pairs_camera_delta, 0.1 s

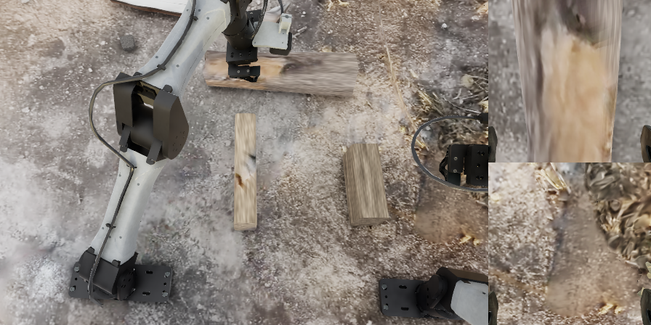R 412 11 638, 6 4 100, 100 7 -6, 97. L 22 -239 803, 30 20 93, -6 98 -19, 98. Camera 768, 0 -34 -94

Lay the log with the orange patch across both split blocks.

R: position x=-7 y=-5 z=-3 rotation rx=+1.6 ry=-2.5 rz=-1.3 grip=+1 | L: position x=-1 y=+3 z=+4 rotation rx=-0.8 ry=-0.3 rz=+0.0
